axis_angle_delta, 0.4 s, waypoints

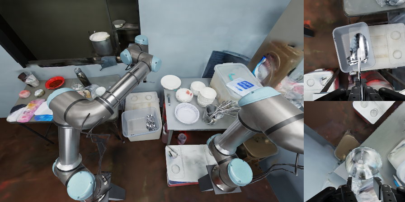R 276 -880 452, 17 -20 -97, 76 65 0, 42. L 628 60 311, 0 -1 -100, 100 -9 0, 5. Camera -97 50 971, 62 -3 -78, -7 -100 -1

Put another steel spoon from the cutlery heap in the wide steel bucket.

right position: 0.0 0.0 0.0; gripper: 4.2
left position: 0.0 0.1 2.1; rotation: 0.11 -0.08 -0.99 5.2; gripper: 0.0
